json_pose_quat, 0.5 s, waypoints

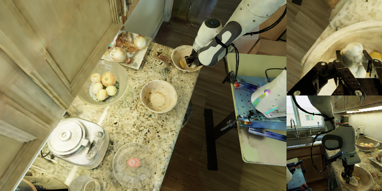R 366 -245 34, 1 -7 -100, 94 34 -2, 39. Camera 622 471 961, 3 -45 -89, -100 -8 0
{"arm": {"position": [0.366, -0.245, 0.034], "rotation": [0.025, 0.572, 0.820, -0.028], "gripper": 0.039}}

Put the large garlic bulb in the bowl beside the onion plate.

{"arm": {"position": [0.371, -0.255, 0.037], "rotation": [0.042, 0.576, 0.816, -0.030], "gripper": 0.000}}
